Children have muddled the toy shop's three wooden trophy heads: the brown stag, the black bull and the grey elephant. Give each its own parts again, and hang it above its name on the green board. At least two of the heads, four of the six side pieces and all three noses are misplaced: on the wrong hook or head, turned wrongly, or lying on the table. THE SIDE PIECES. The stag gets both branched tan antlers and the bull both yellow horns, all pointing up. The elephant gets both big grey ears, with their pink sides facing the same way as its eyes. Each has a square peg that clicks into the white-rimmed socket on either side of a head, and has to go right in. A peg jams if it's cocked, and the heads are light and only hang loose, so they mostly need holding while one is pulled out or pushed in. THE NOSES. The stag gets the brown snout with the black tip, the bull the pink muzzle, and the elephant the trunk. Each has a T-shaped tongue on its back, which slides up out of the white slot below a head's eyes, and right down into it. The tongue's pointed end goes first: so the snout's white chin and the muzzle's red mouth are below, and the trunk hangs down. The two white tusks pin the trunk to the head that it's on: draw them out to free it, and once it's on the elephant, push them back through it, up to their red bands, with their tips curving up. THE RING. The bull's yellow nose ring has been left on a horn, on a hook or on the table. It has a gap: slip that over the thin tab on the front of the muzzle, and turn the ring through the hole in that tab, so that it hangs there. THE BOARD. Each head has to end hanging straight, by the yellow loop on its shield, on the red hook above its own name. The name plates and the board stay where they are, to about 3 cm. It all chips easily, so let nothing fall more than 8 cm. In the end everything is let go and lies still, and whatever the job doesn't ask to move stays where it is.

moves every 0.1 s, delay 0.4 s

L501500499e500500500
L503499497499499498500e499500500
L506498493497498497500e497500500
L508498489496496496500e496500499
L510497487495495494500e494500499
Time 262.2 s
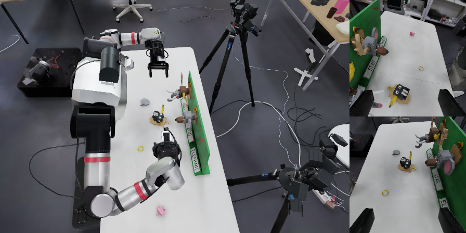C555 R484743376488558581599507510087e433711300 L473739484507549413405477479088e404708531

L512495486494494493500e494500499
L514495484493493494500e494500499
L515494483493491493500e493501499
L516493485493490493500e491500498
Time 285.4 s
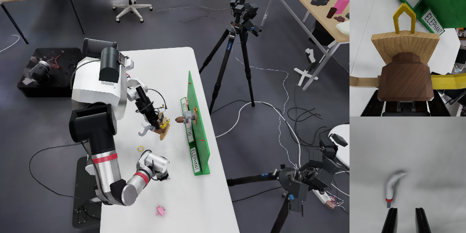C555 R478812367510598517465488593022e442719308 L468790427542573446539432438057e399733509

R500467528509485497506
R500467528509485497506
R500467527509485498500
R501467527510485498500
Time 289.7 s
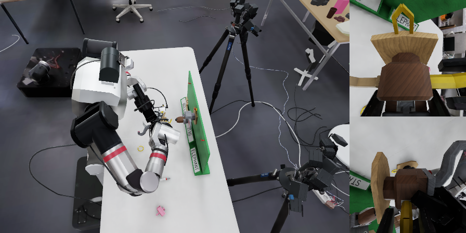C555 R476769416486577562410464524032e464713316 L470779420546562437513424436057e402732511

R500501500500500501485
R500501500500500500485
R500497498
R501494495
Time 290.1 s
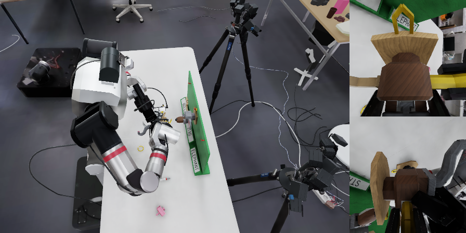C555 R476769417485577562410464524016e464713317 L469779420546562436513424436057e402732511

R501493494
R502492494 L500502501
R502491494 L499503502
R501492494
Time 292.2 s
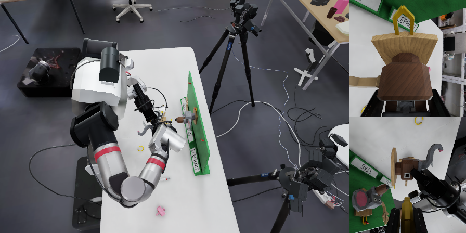C555 R482744397486576563408467519016e459690302 L470779420546562437513424436057e402732511

hold
L500490500
L500480500
L501486500
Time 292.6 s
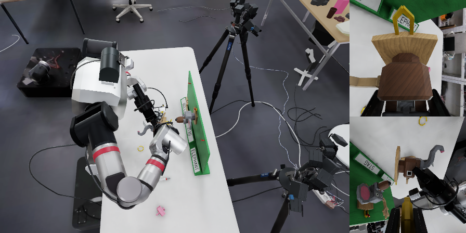C555 R483743395486576564406469517016e457688301 L470779420546562437513424436057e402732512

L501496500
hold
hold
hold
L501503498499499503490e504502499
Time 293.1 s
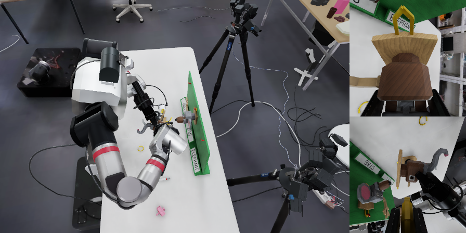C555 R484743395486576564406469517016e457688301 L469774420546562436513424436057e402731512

L501514492497497510490e511506494
L500526484494494518490e519512487
L499535476493491526490e527515480
L497539469493490532490e535517474
L494537463494489535490e540515469
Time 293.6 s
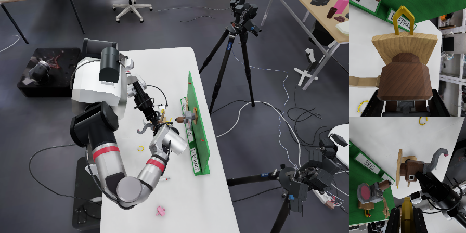C555 R484743395486576564406469517016e457688301 L470776420545563436517424437057e404732511

L491534461497489536490e543512466
L489528461500489536490e543507463
L488522464502490534490e541503463
L488515468504491529490e537499465
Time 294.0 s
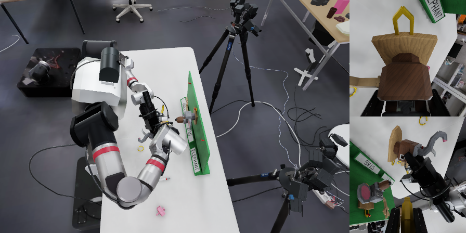C555 R484743395486576564406469517016e457688301 L468791409525572435557435450057e415738502

L489511476506493524490e531496470
L491506482506495518490e523496476
L495503490504497510490e513497485
L498501496501499503490e505499494
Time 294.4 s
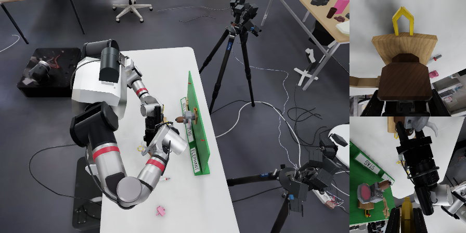C555 R484743395486576564406469517016e457687301 L463802394496578438590475463057e432740488

hold
hold
hold
hold
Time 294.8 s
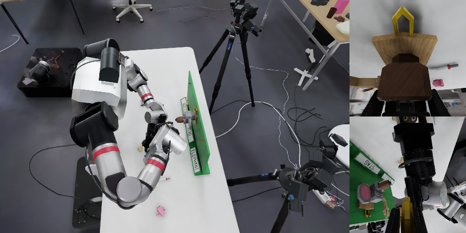C555 R484743395486576564406469517016e457687301 L460804388483580442595498469057e440739479

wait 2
L499504500
L499507500
L499508499
L499507498
L498506499e506497499
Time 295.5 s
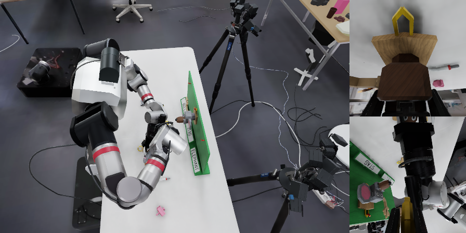C555 R484743395486576564406469517016e457687301 L460805388483580442595498469057e440739479

L498504499e507497500
L500502501501501500514
L500501500500501500512
L500500500500500500509
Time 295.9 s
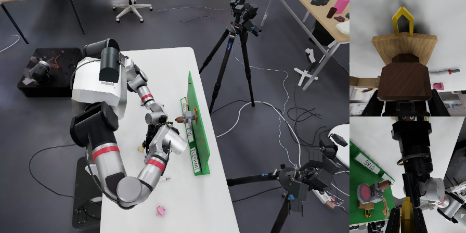C555 R484743395486576564406469517016e457687301 L460808388483580442595498469057e440739478

hold
hold
hold
L504484513
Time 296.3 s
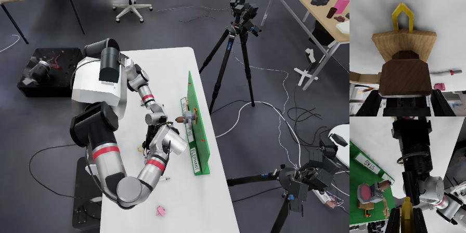C555 R484743395486576564406469517016e457687301 L460809388482580442595499469067e442738478

L508466525
L512460531
L511460530
L511460530500500500508
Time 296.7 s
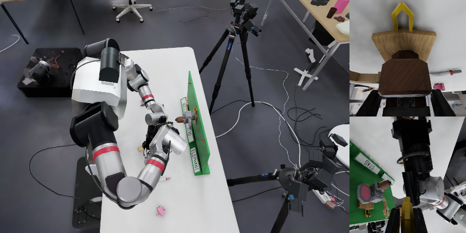C555 R484743395486576564406469517016e457687301 L460807389482580442595499469067e442738480

L512459530500500500509
L508476517500500499505
L503494504
hold
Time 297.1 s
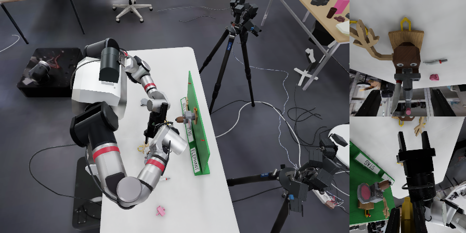C555 R484743395486576564406469517016e457687301 L463791401482580443595499469069e444733493

hold
hold
L500501502500501499500e500499501
L498505507502507495500e503496504
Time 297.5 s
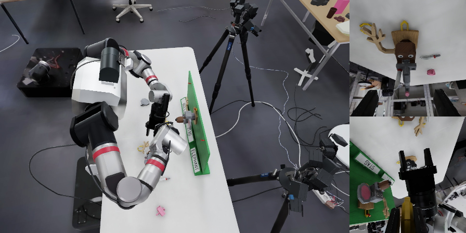C555 R484743395486576564406469517016e457687301 L466783407482580443595499468075e446729499

L497510515505514490500e507491507
L497513523507520486500e509486510
L497515531508525483500e511482513
L497516538509529482500e511479515
L498516544511532482500e511476516
L500515549512533483500e511474516
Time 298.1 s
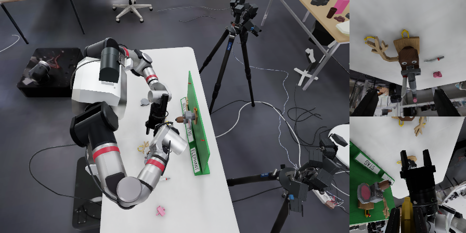C555 R484743395486576564406469517016e457687301 L465786411483584449589491454075e447726501

L501513553512534485500e510472516
L502510554512534487500e508472516
L503507553511532489500e506473515
L503503550511529491500e504474514
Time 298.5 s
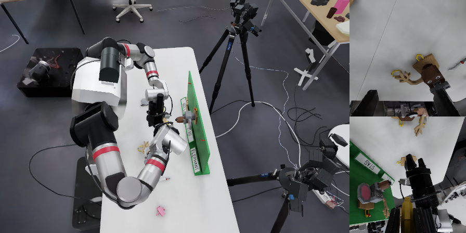C555 R484743395486576564406469517016e457687301 L463793428488594468555480419075e452718507

L503501545510525493500e503477511
L502499537508521496500e501481509
L502499527506515497500e500486507
L502499516503508498500e500492504
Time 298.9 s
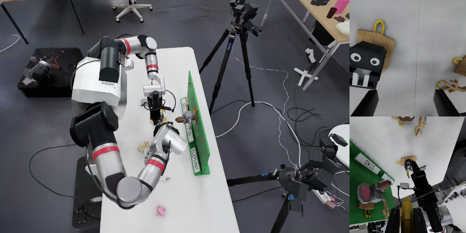C555 R484743395486576564406469517016e457687301 L464797450495599489505489401075e455707514

L500499506501503500500e500496501
hold
hold
hold
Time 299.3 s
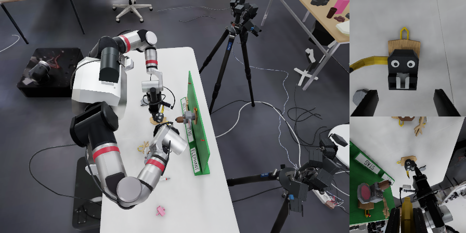C555 R484743395486576564406469517016e457687301 L465797464500600500478500402075e455700517

hold
L500506500500501499500
L501511500
L499514500
L499515500499500499500
L499515500
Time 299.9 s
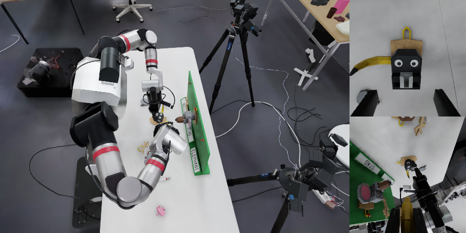C555 R484743395486576564406469517016e457687301 L465798465500600501476501403075e455699517

L499514500
L499514499
L499515500
L499510500
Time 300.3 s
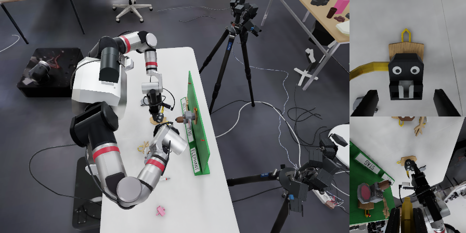C555 R484743395486576564406469517016e457687301 L465803465502600500476500403075e455702516

L499506500
L499503500500500500460
L499501500500500500460
L500501500500500500460
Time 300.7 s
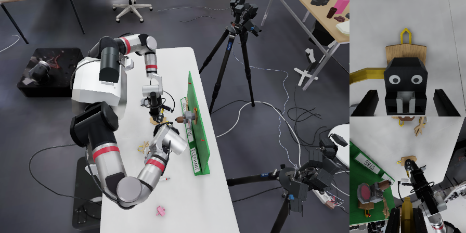C555 R484743395486576564406469517016e457687301 L465808465502600500476500403075e455705515

L499501500500500500460
L499501500500500500460
L500501500500500500460
L500495500
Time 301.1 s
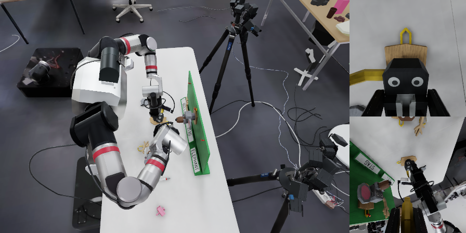C555 R484743395486576564406469517016e457687301 L465809465502600500476500403056e454706514

L499489500
L501472500
L502459500
L504473499
